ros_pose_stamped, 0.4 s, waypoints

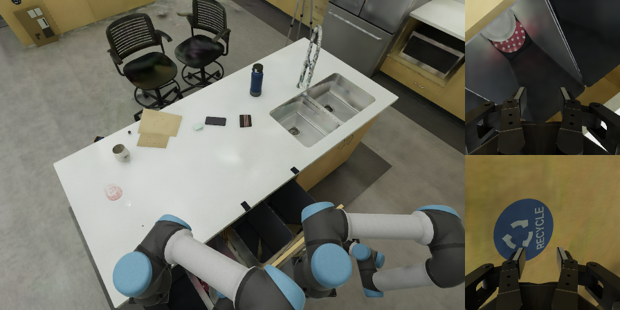R 247 -538 -131, 56 61 -57, -47 -33 -82, 40. L -8 31 14, 34 41 -85, -6 91 42, 40. Camera -127 4 1338, 55 -2 -84, -4 -100 0
right_pose: {position: {x: 0.2469, y: -0.5379, z: -0.1306}, orientation: {x: -0.802, y: 0.374, z: -0.142, w: 0.444}}
right_gripper: {position: 0.0401}
left_pose: {position: {x: -0.0083, y: 0.0311, z: 0.0144}, orientation: {x: 0.008, y: 0.961, z: 0.215, w: 0.175}}
left_gripper: {position: 0.0398}

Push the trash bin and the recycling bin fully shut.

right_pose: {position: {x: 0.2468, y: -0.5380, z: -0.1309}, orientation: {x: -0.802, y: 0.374, z: -0.142, w: 0.444}}
right_gripper: {position: 0.0396}
left_pose: {position: {x: -0.1380, y: -0.0332, z: 0.0407}, orientation: {x: 0.228, y: 0.927, z: 0.210, w: 0.210}}
left_gripper: {position: 0.0402}
